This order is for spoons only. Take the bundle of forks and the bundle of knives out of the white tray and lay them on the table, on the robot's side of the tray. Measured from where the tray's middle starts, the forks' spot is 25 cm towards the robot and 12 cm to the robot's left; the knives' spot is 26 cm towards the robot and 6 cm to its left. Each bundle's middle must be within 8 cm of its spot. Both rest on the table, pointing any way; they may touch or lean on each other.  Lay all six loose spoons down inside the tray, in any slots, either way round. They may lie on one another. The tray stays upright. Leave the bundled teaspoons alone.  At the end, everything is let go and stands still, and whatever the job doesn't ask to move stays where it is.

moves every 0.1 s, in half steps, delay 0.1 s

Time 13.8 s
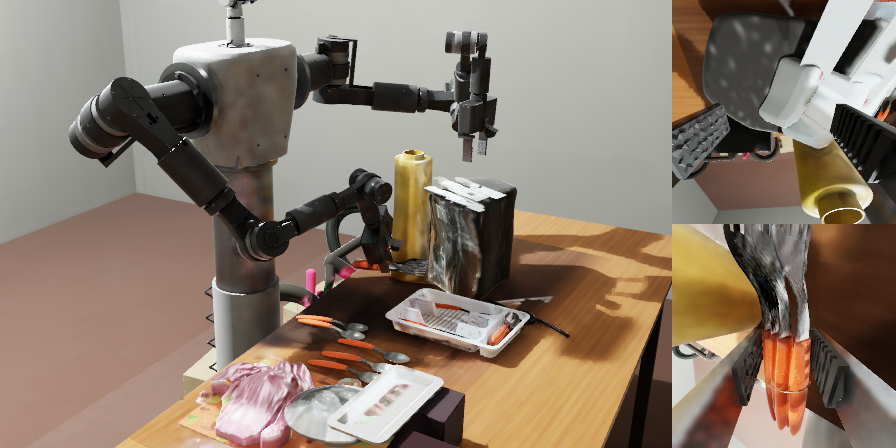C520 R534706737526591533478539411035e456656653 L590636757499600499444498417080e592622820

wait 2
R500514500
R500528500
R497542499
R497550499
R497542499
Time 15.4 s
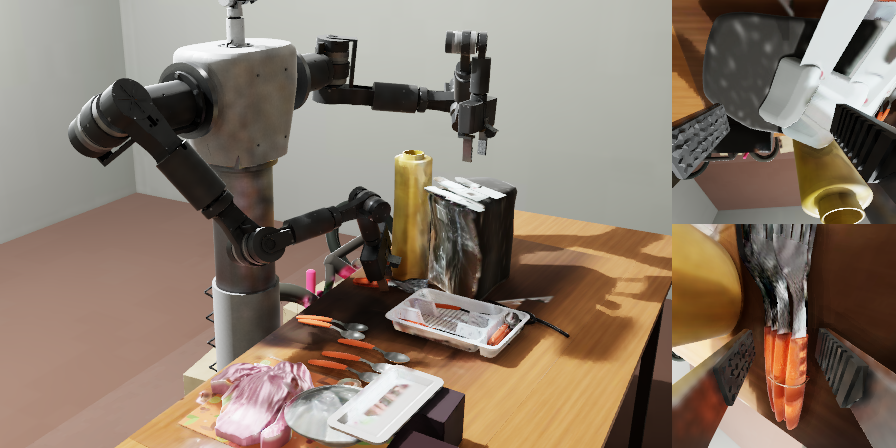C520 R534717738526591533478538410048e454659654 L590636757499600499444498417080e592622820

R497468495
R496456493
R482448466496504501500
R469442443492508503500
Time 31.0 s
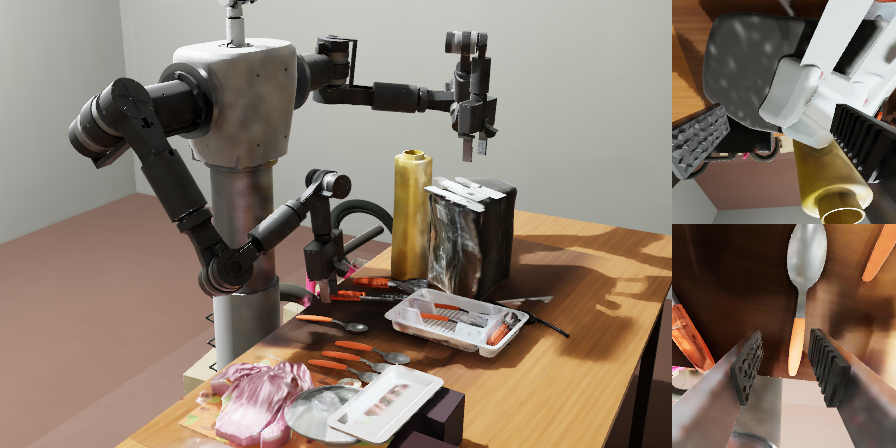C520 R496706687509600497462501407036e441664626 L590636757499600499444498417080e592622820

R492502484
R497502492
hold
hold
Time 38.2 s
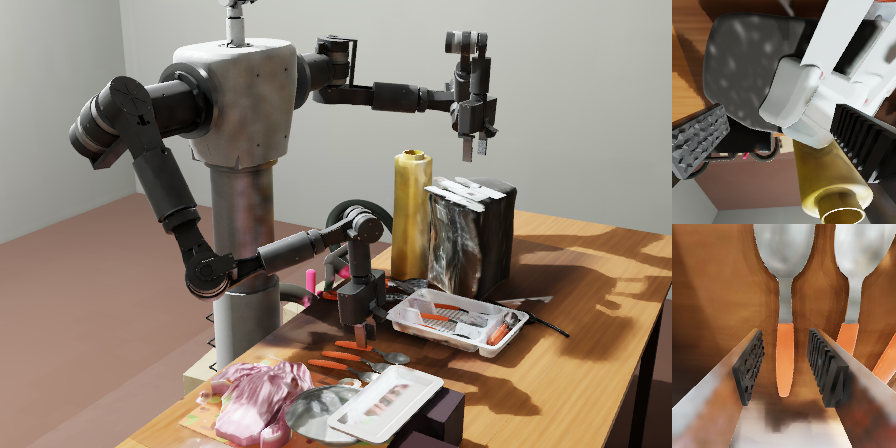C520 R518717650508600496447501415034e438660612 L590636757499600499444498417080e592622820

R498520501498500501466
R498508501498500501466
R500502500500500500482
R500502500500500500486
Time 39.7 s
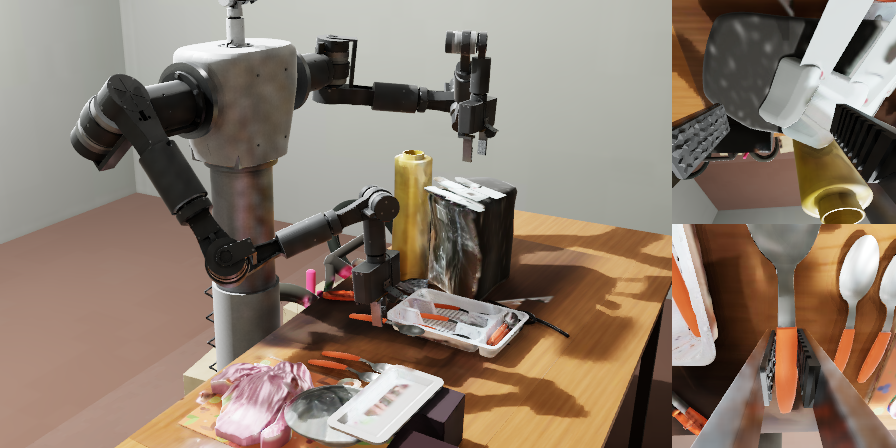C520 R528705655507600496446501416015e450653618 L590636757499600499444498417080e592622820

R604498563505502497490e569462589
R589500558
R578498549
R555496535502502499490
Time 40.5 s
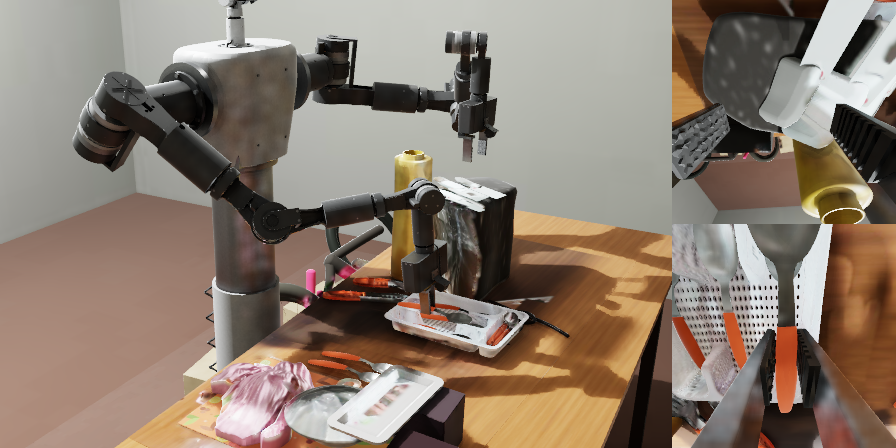C520 R554705669509600499443504418015e468640640 L590636757499600499444498417080e592622820

hold
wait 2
R503510501
R506520501
R503534501
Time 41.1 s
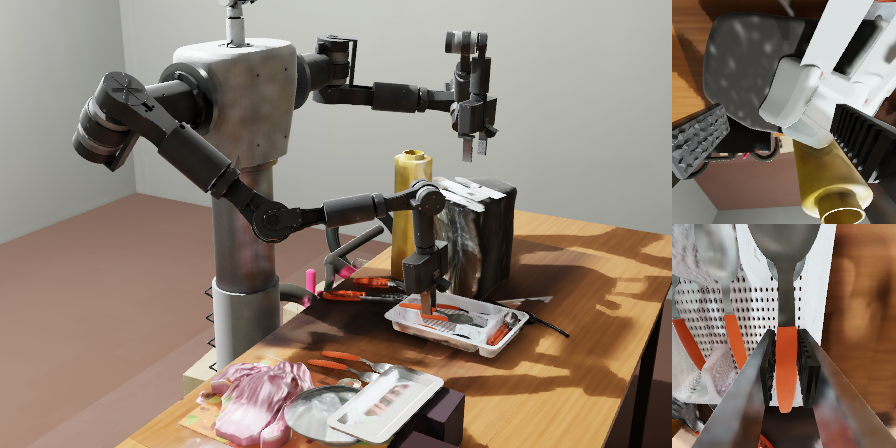C520 R555706669510600499443504418015e468640640 L590636757499600499444498417080e592622820

R503546501
R501540502
R499526503
R498514501500500500514
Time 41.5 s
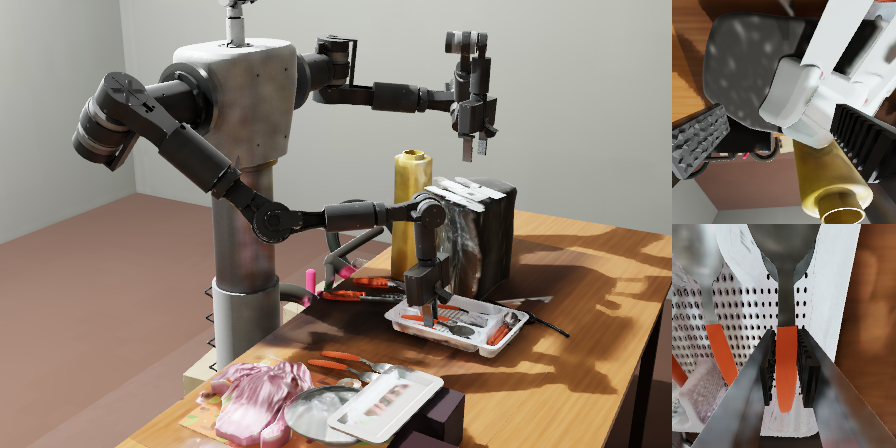C520 R556713669510600499443504418015e468641642 L590636757499600499444498417080e592622820

R498506501500500500513
R498502501500500500509e503494493
Re503492493
R499500496
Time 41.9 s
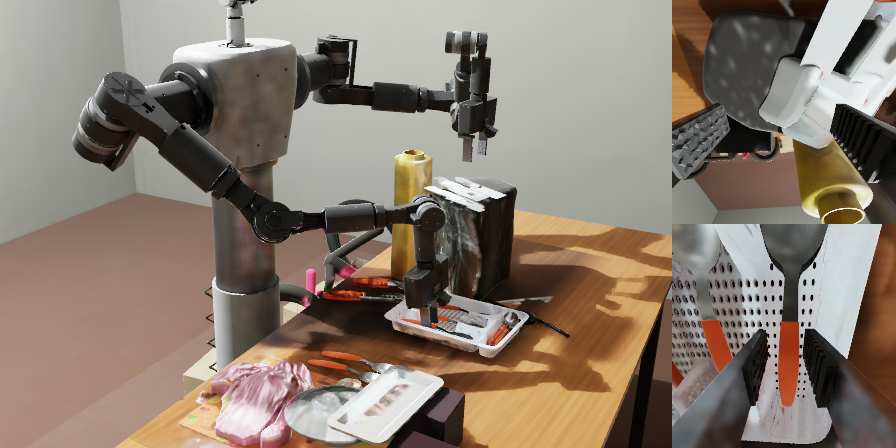C520 R556715670510600499444505417028e468641642 L590636757499600499444498417080e592622820

hold
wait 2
R499484498
R499468498
R477452484
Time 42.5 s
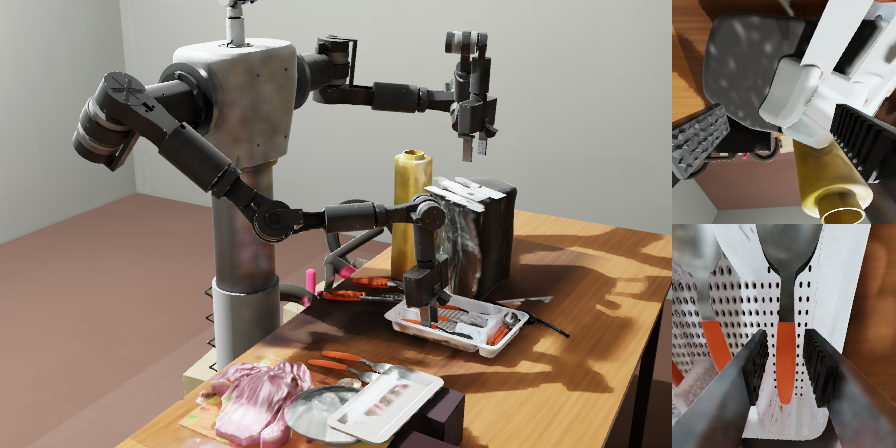C520 R556713670509600499444505418028e467641640 L590636757499600499444498417080e592622820

R454442471496498498500
R431468443495496496500
R413494431495496496500
R403510423493496497505
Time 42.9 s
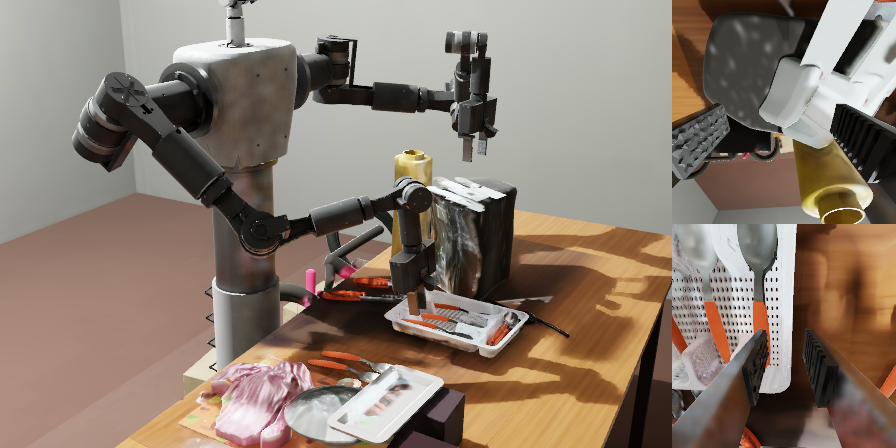C520 R545703663512599497445504416027e460646629 L590636757499600499444498417080e592622820

R402512426493496497505
R401512427493496497500
R401510427493496497500
R412510434494498499500
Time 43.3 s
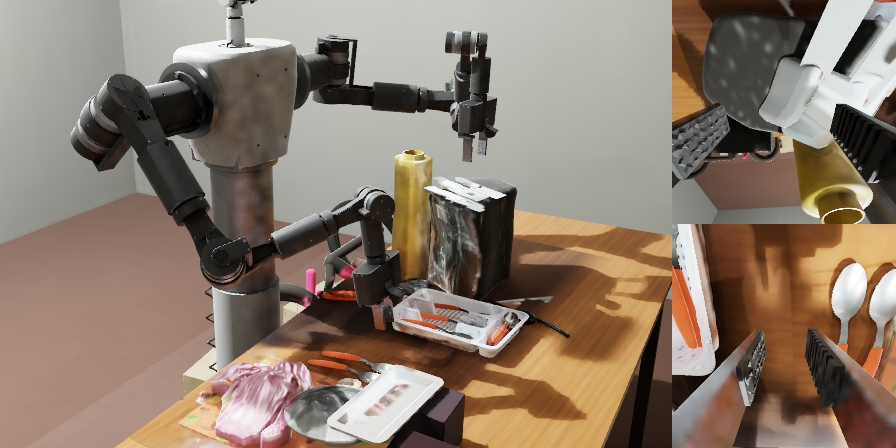C520 R528704651514599494448502415032e446654613 L590636757499600499444498417080e592622820

R424510440494498499500e424524452
R446506459e444518470
R463506474
R484502487
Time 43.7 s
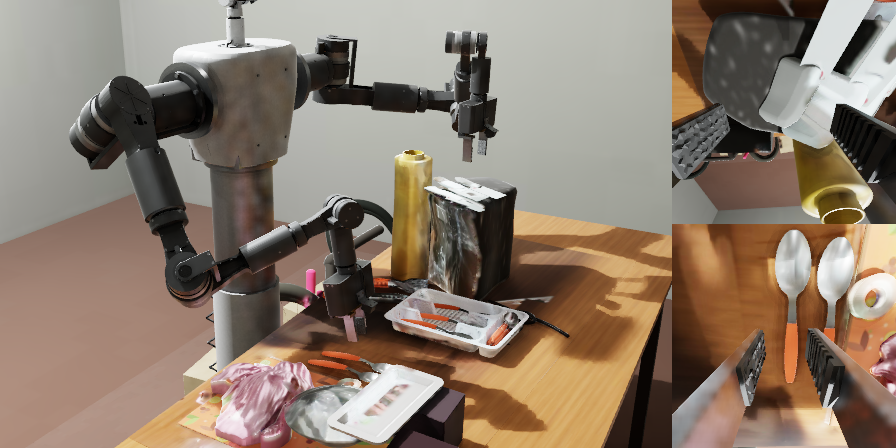C520 R513706640515598491449500414032e432658603 L590636757499600499444498417080e592622820

R494502494
hold
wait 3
R500514500
R500530500
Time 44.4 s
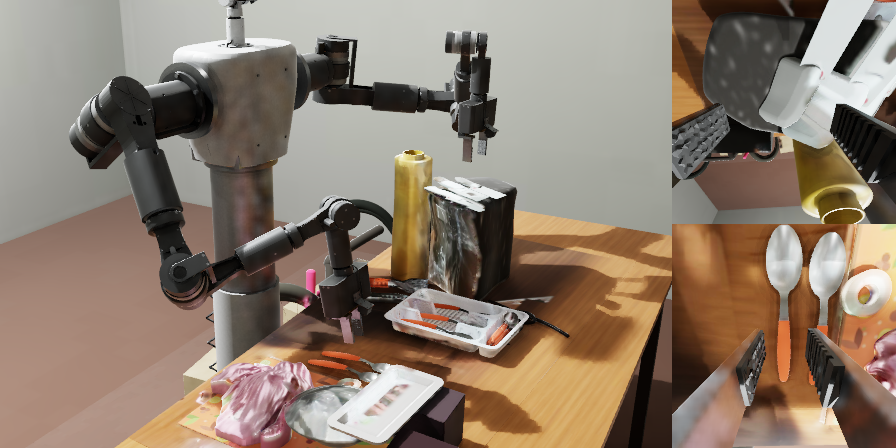C520 R511706638515598491449500414032e429659601 L590636757499600499444498417080e592622820

R498554501
R498570501
R497558502
R497538502
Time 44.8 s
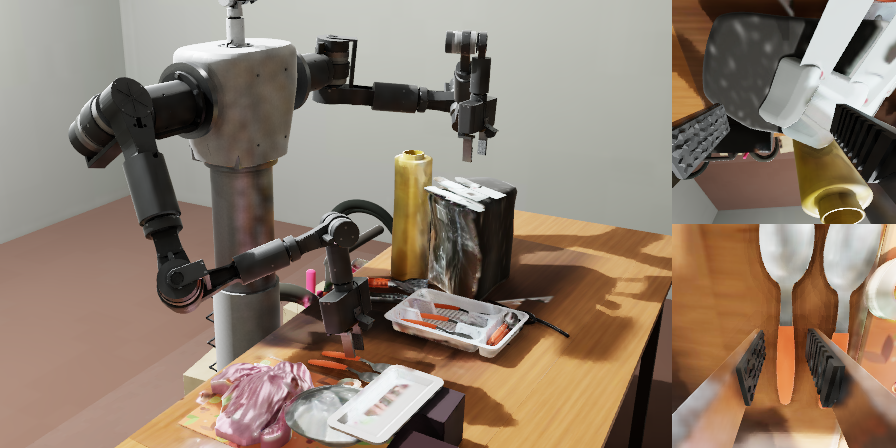C520 R511716638515598491449500414032e427661603 L590636757499600499444498417080e592622820

R498518501501500502468
R497508499500500500468
R500502500500500500484
R498502501500500500486
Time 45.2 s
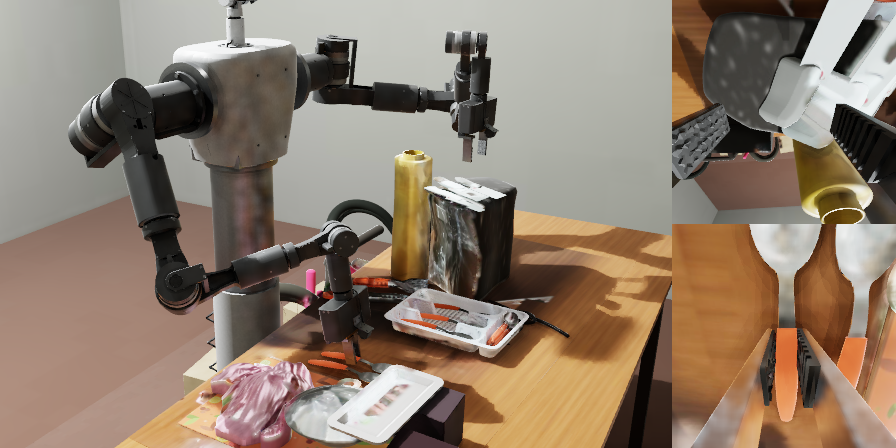C520 R511720638515598491449500414015e426662604 L590636757499600499444498417080e592622820

R500500500500500500486
R500500500500500500486
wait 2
R498488501
R500476500
R502454499
R502434499
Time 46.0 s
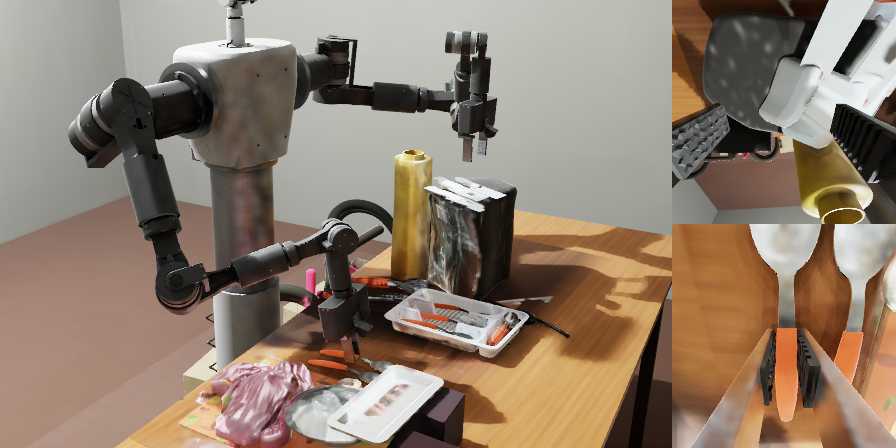C520 R510718639514599491450500414015e427662604 L590636757499600499444498417080e592622820

R527428518502500496490
R549432534
R576458560505502497490
R593482575508504494490
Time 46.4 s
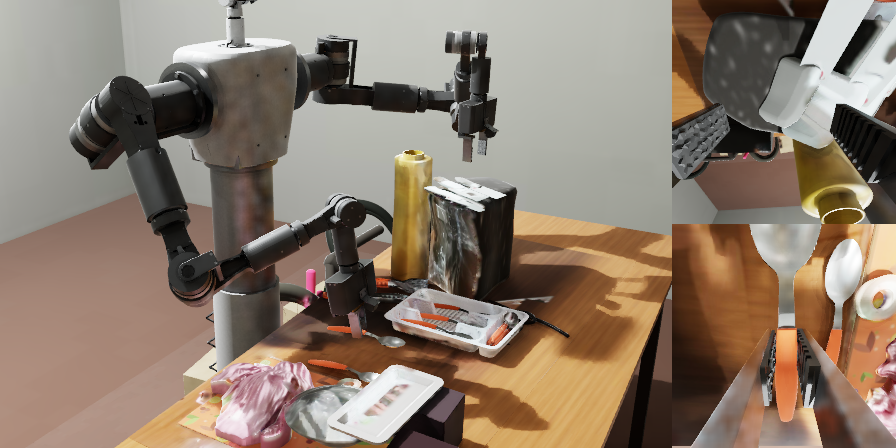C520 R516705643516598492449501414015e435658606 L590636757499600499444498417080e592622820

R596494585510502493490
R594498584508502494490e563496590
R594500584509504496490e563492595
R593500589511504495490
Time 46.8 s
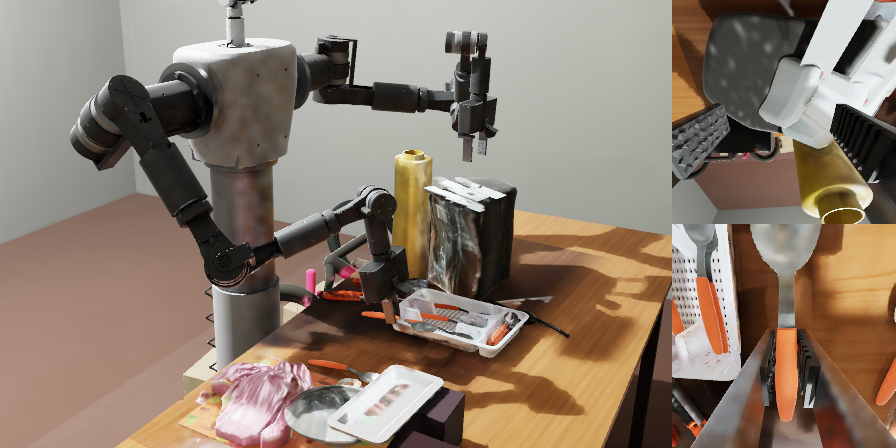C520 R536704658519598497446508416015e449656621 L590636757499600499444498417080e592622820

R594500586508502494490
R594498586508502494490
R584496579508502497490
R574496568
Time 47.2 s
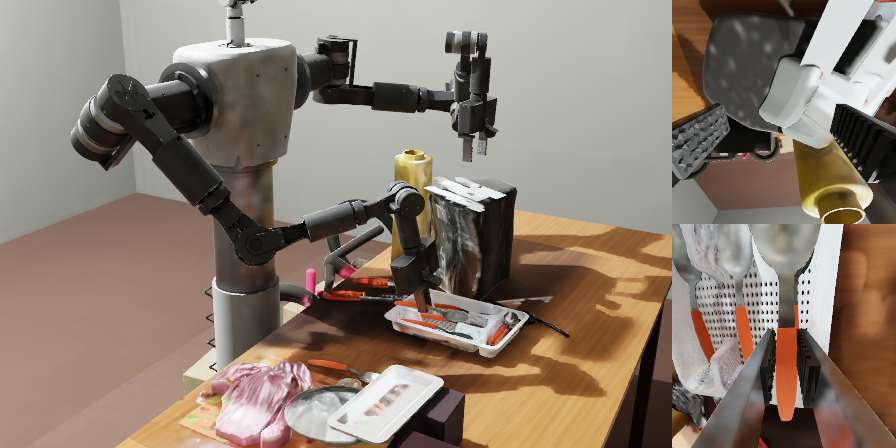C520 R555705674523597503444515418015e460650638 L590636757499600499444498417080e592622820

R552494549503500498490
R533492535
R516498516
R504498507
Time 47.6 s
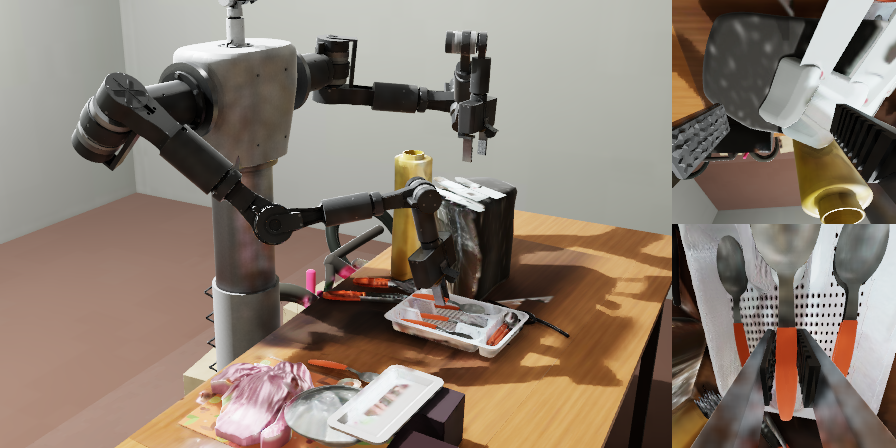C520 R565705682524597504444517419015e467642647 L590636757499600499444498417080e592622820

hold
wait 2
R502510499
R502520499
R500534500
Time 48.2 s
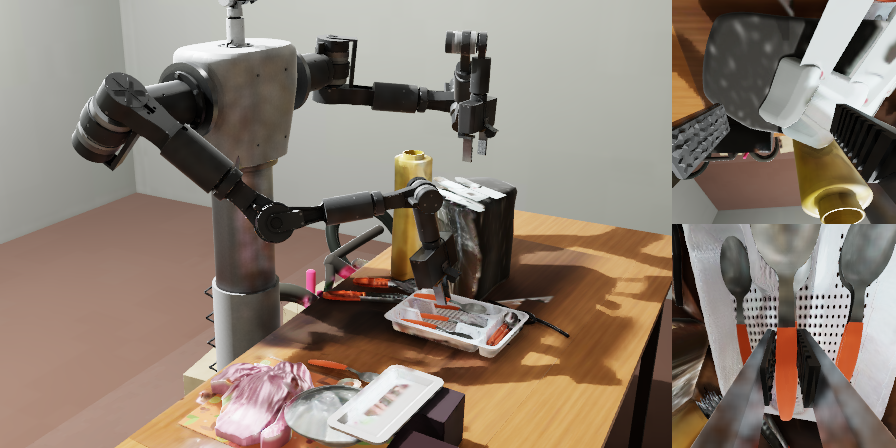C520 R565706682524597504444518419015e468642648 L590636757499600499444498417080e592622820

R501544502
R498538501
R498526501e502494496
R500514500500498500514e503492491
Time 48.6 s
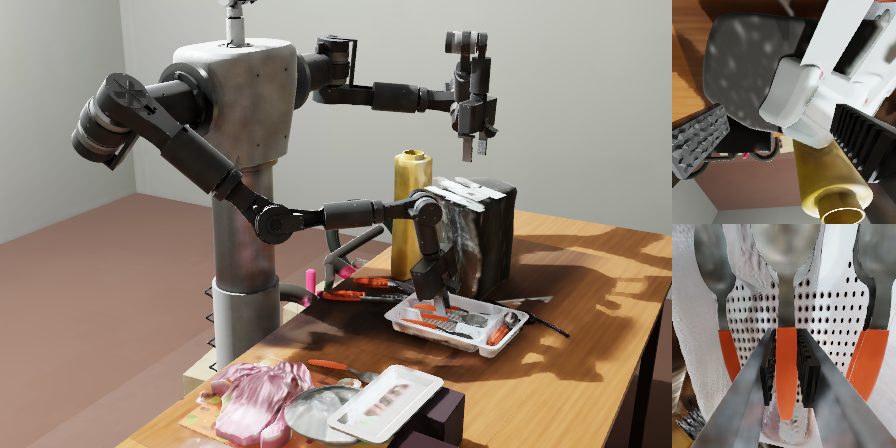C520 R566713683524597505444518419015e467643649 L590636757499600499444498417080e592622820

R499506496498498501513
R501502497500500500509
hold
hold
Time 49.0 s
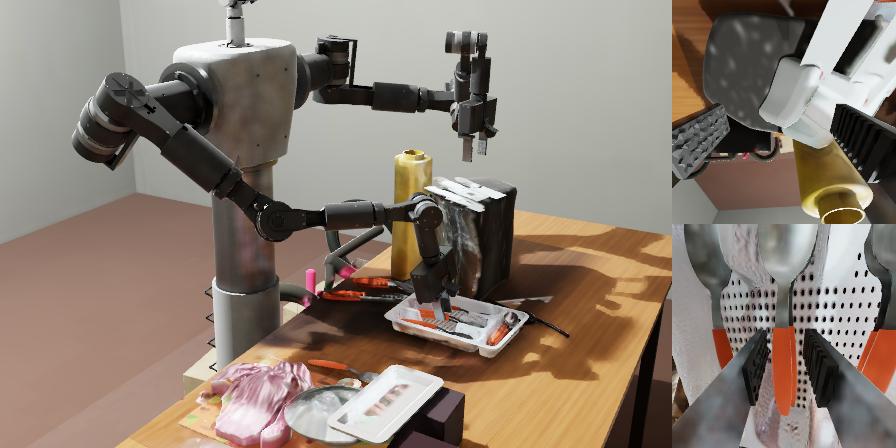C520 R566715683524597505445518418028e468642648 L590636757499600499444498417080e592622820

hold
hold
R497484499
R496468501
R475452481498500501500
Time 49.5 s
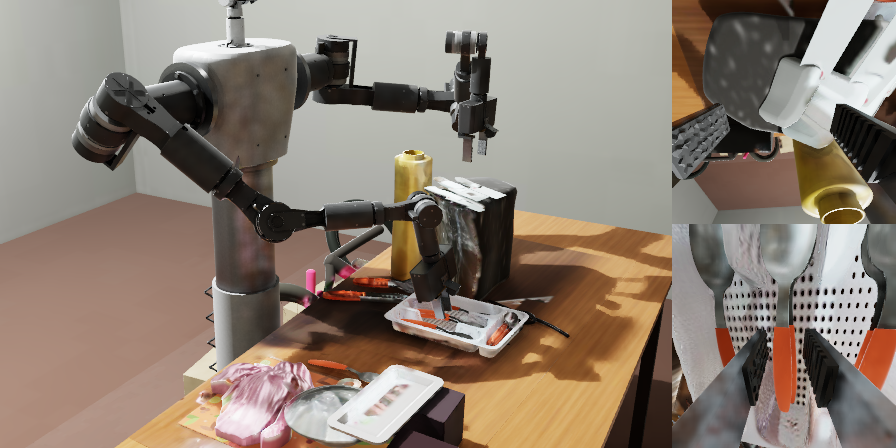C520 R565713683524597505445518418028e467642647 L590636757499600499444498417080e592622820

R454444461497500502500
R432468435496498505500
R418490420496498505500
R411506413494498506500
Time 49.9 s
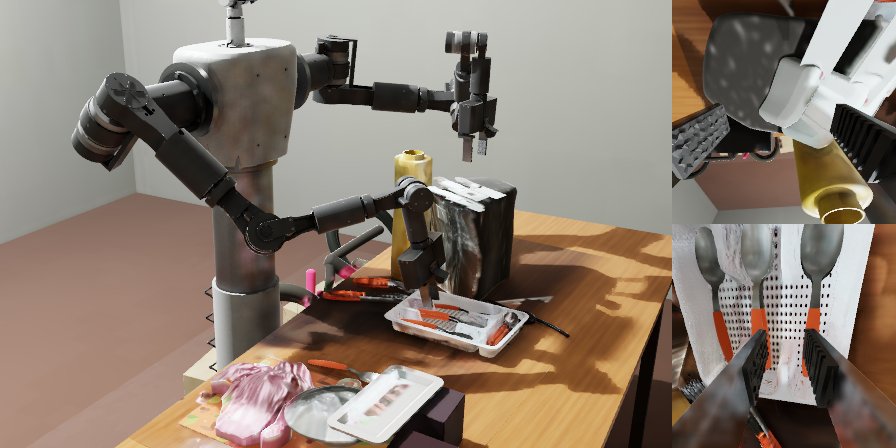C520 R555703674521598504446515417028e462647636 L590636757499600499444498417080e592622820

R409510414494498506500
R409510414496498508504
R409508411494498509500
R411508413494496509500
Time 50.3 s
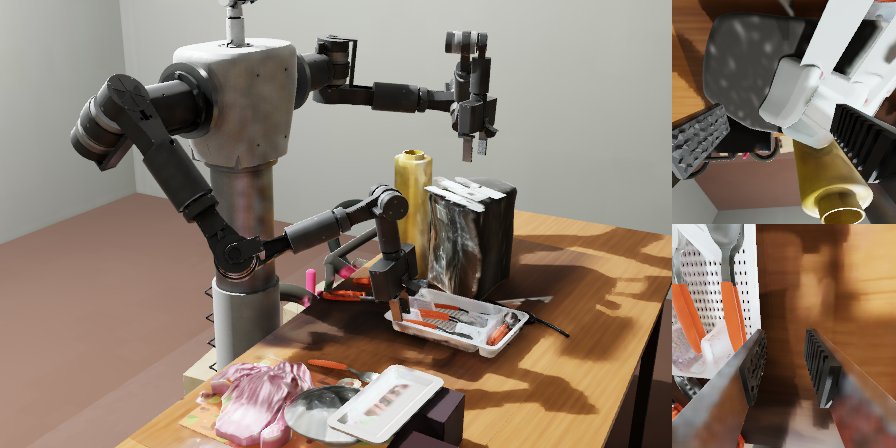C520 R536704658516599501446510416030e450654620 L590636757499600499444498417080e592622820

R409508414494496509500
R408508413494498506500
R409506414494498506500e422518441
R416508421494500506500e426516451
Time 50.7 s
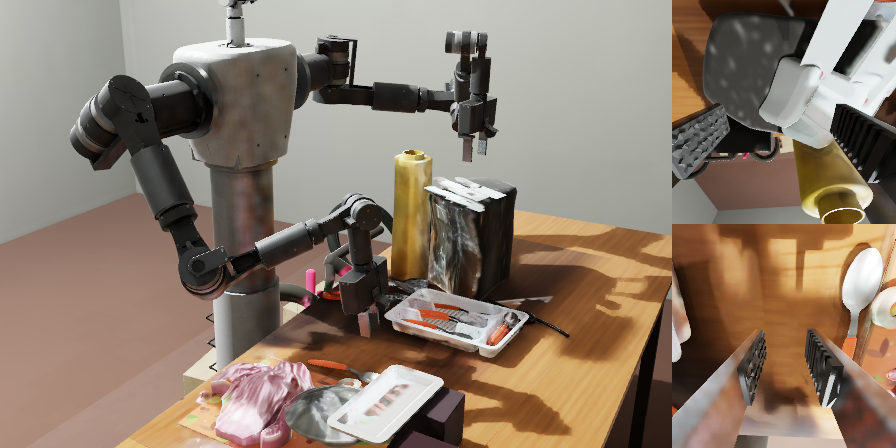C520 R517705641511599498449504414031e437656605 L590636757499600499444498417080e592622820

R427508434498500504500
R448506451
R465504466
R483502482
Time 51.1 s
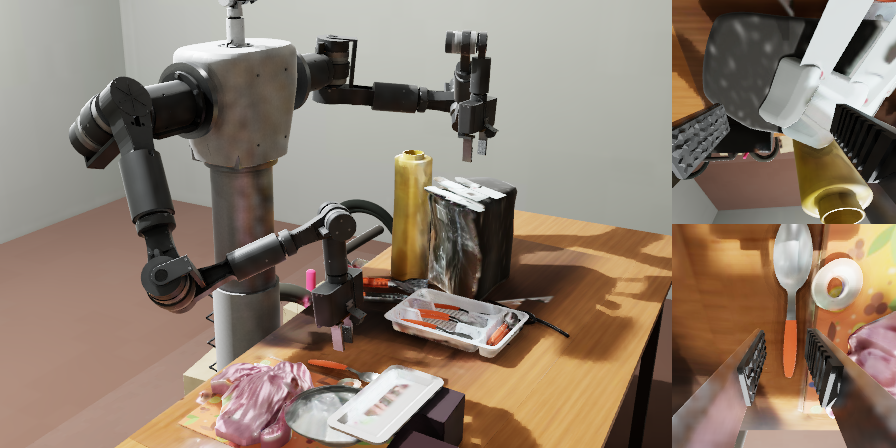C520 R505706630508600496449501414031e425658597 L590636757499600499444498417080e592622820

R496500493
hold
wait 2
R500516500498500501500
R500530500
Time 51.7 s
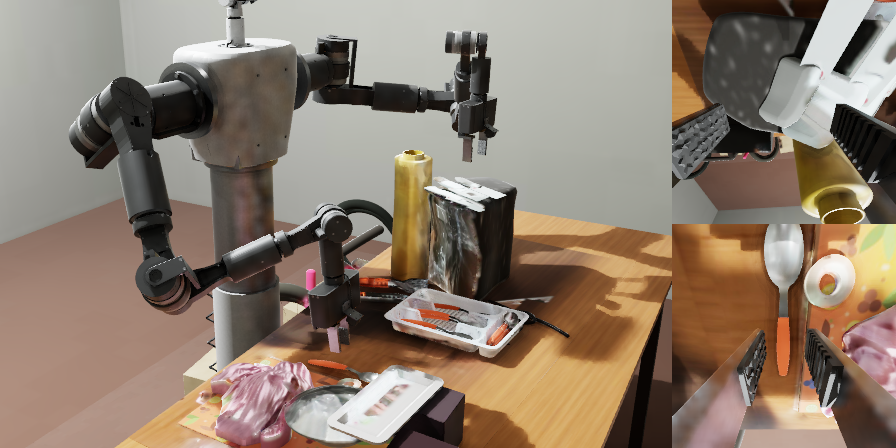C520 R503706628508600496449501414031e423658596 L590636757499600499444498417080e592622820

R499552503
R499570506
R496558505
R495538503
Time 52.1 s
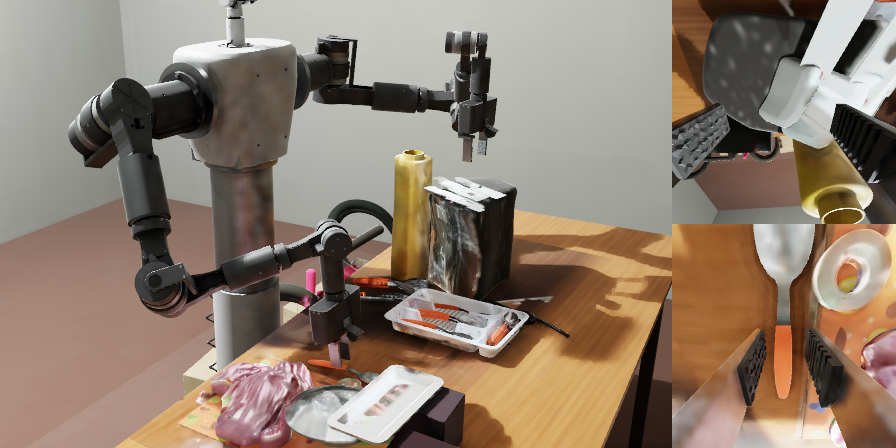C520 R503717628508600496449500414031e421661598 L590636757499600499444498417080e592622820

R498518501501500502469
R498508501501500502469
R501502502500500500485
R499502503500500500486
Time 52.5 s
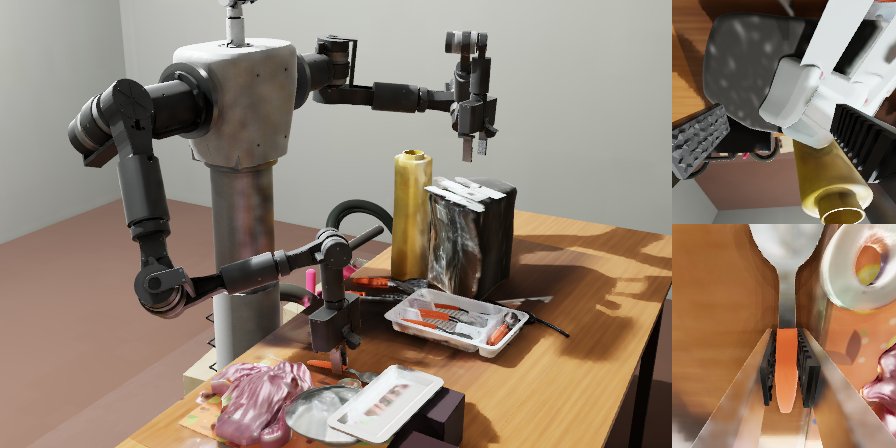C520 R503720628507600496449500414015e420662599 L590636757499600499444498417080e592622820

R498502501500500500486
R500500500500500500486
hold
R498488501
R498476501
R500454500
R503434501
R526430514
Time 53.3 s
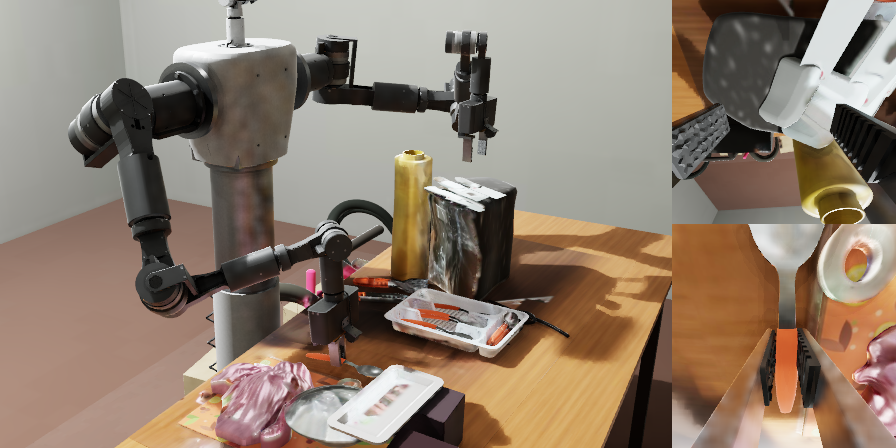C520 R502714629506600496450500414015e422661599 L590636757499600499444498417080e592622820

R549434530501502497490
R574458554
R592482569502502499490
R596494578503504498490
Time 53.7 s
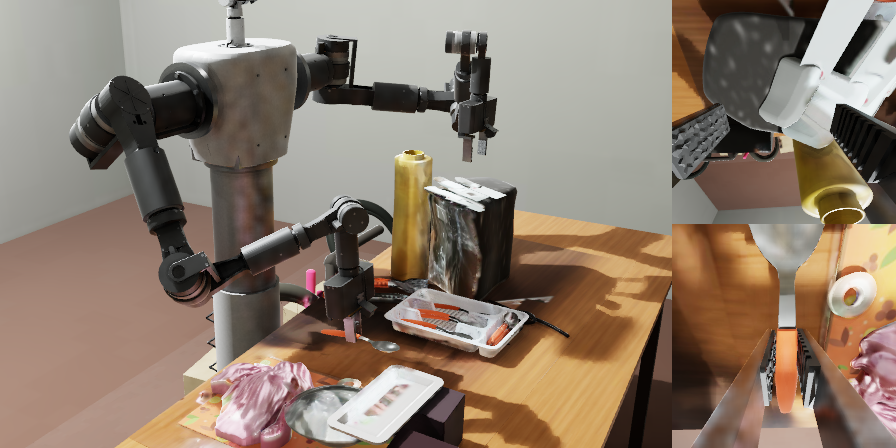C520 R513704636507600496448500415015e434657603 L590636757499600499444498417080e592622820

R597498580e581490588
R594500579503502498490e576486591
R593498582
R594498579504502499490
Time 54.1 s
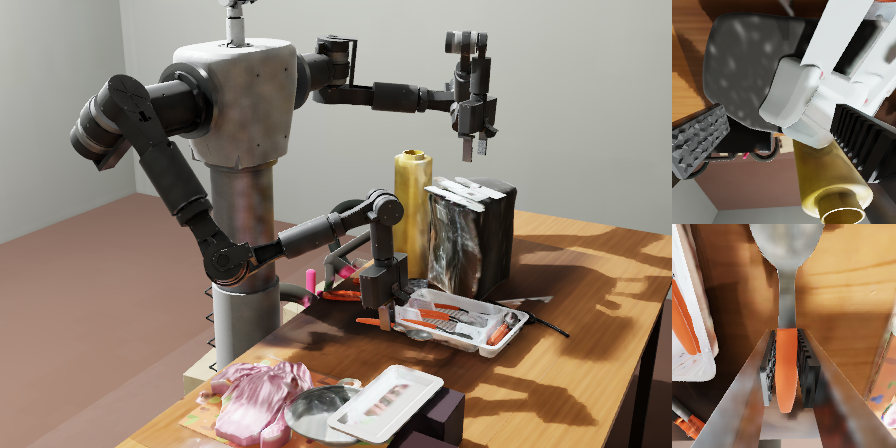C520 R532705650508600497445502416015e450654620 L590636757499600499444498417080e592622820

R594498579
R582496573502502499490
R572494565
R550496546
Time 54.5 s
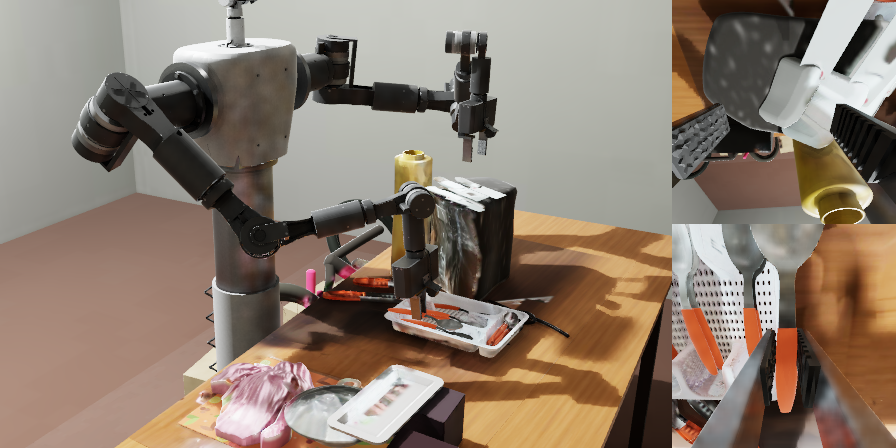C520 R550705664509600498444503417015e463645635 L590636757499600499444498417080e592622820

R533494531
R517496515
R504498507
hold
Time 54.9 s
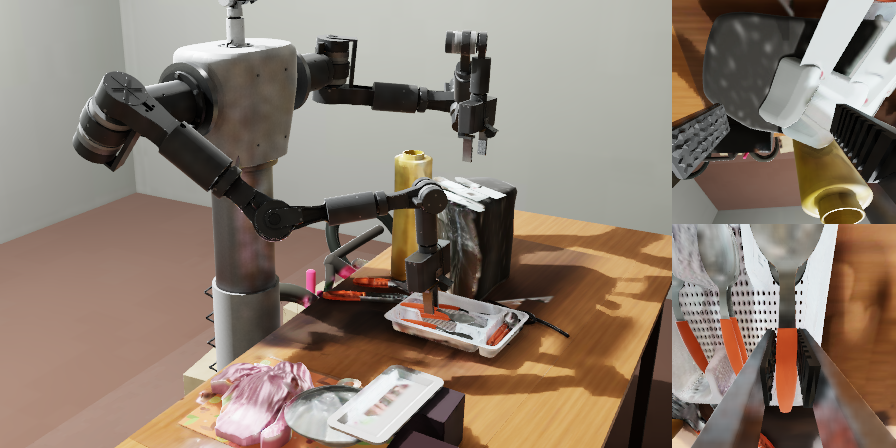C520 R556705669509600498444504417015e469639642 L590636757499600499444498417080e592622820

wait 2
R500508500
R500516500
R500528500
R499536498
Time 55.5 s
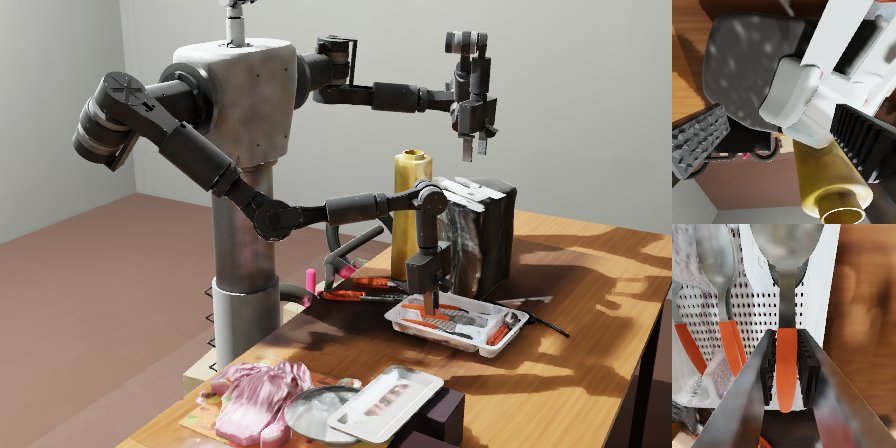C520 R557706669509600498444504417015e469639642 L590636757499600499444498417080e592622820

R497530499
R498522501
R498512501502502499514
R498506501502502499513e501496490
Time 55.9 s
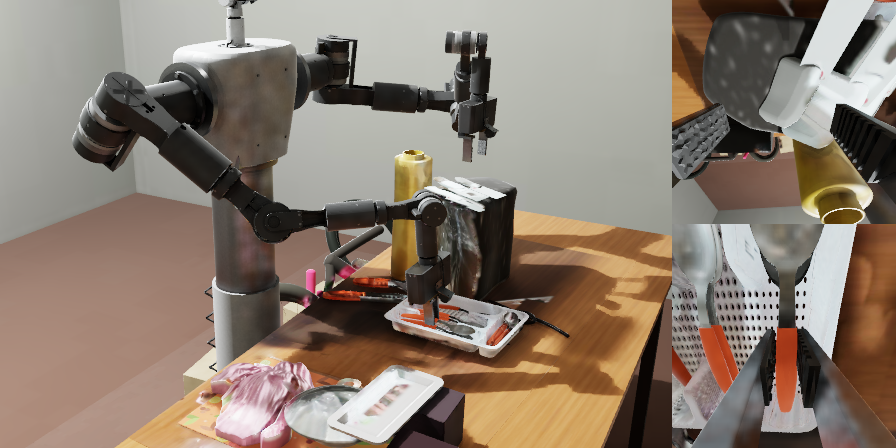C520 R557712669509600498444504417016e468641643 L590636757499600499444498417080e592622820

R500504500500500500509e503492491
R501500494
hold
hold
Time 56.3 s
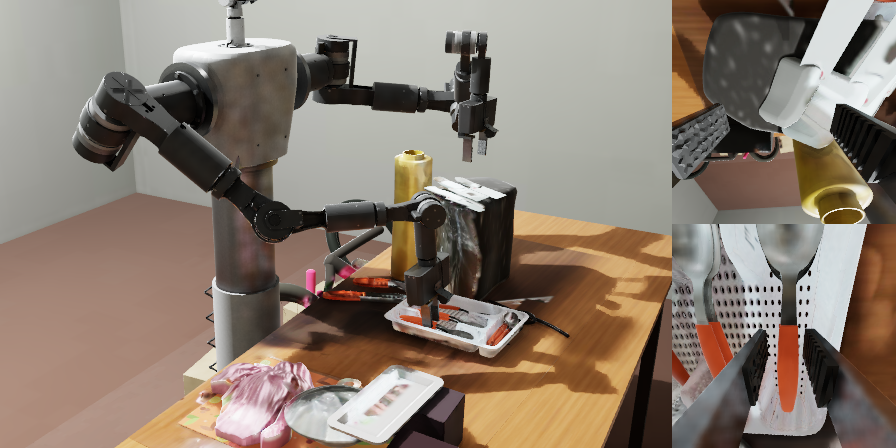C520 R556713670510600499444505417028e468640642 L590636757499600499444498417080e592622820

hold
R500490500
R498480501
R498448501503500498519
R498416501507500496519
R501398502509500492535
R503392508511500491529
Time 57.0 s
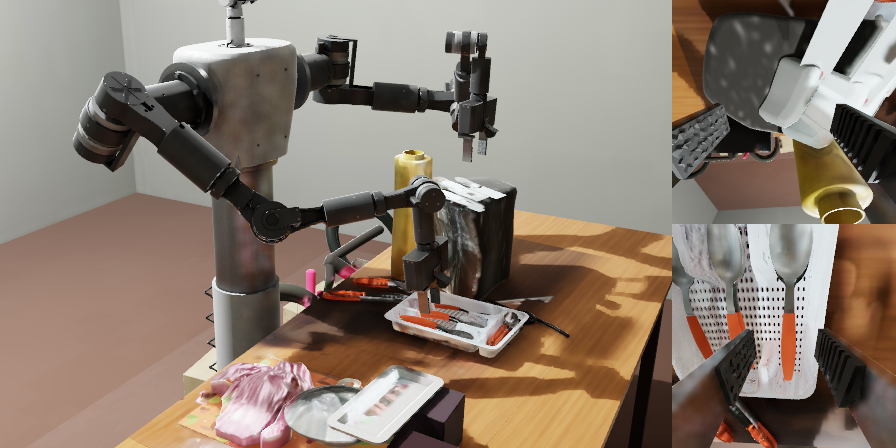C520 R555700670511599502444508417054e468639639 L590636757499600499444498417080e592622820

R503404512509500492519
R504416517507500493505
R503444512507500496500
R503464508
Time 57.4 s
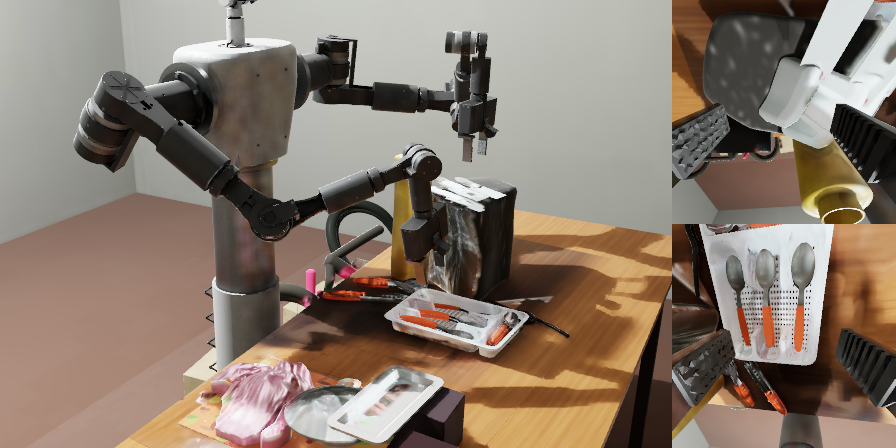C520 R556682673516598509445516418080e469637635 L590636757499600499444498417080e592622820

R501482504e505484489
R501494502e502488489
R502498496
hold
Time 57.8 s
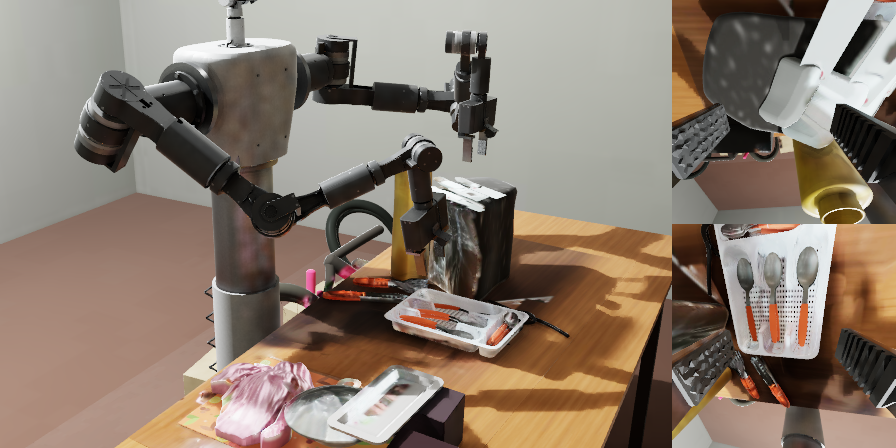C520 R556678674516598510445518418080e470635634 L590636757499600499444498417080e592622820

hold
hold
hold
hold
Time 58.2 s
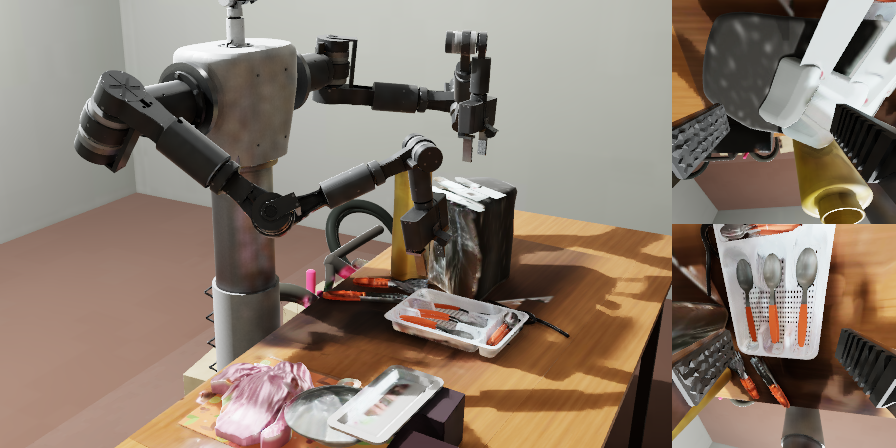C520 R556678674516598510445517418080e470635634 L590636757499600499444498417080e592622820

hold
hold
hold
hold
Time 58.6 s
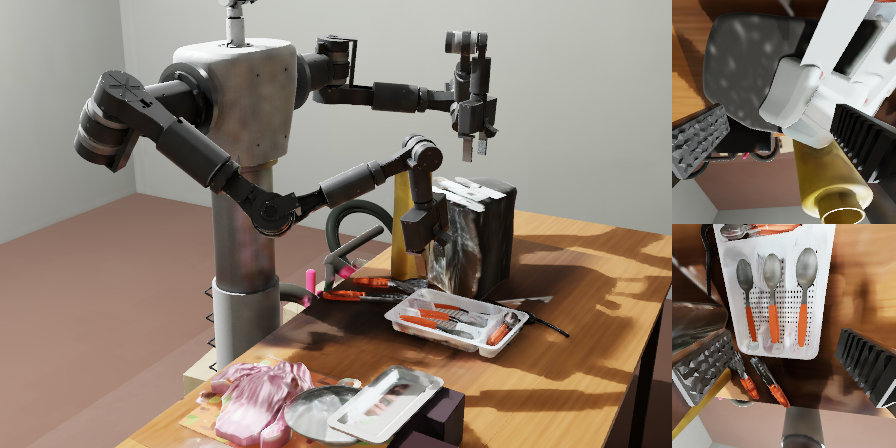C520 R556678674516598510445517418080e470635634 L590636757499600499444498417080e592622820

hold
hold
hold
hold
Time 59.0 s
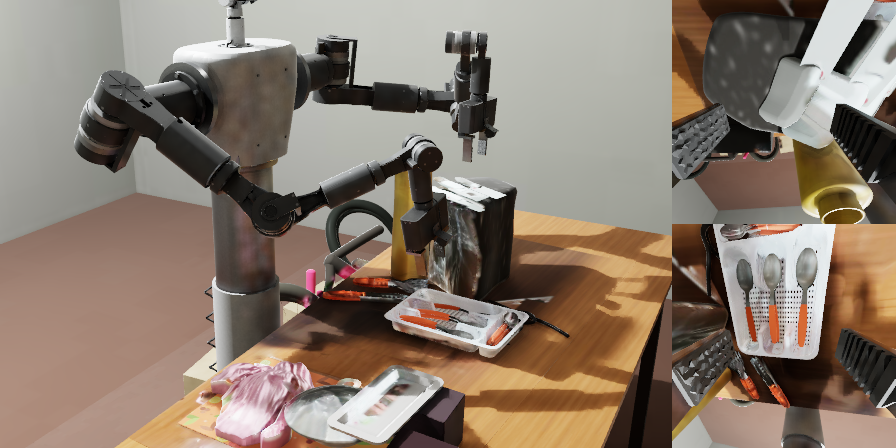C520 R556678674516598510445517418080e470635634 L590636757499600499444498417080e592622820

done
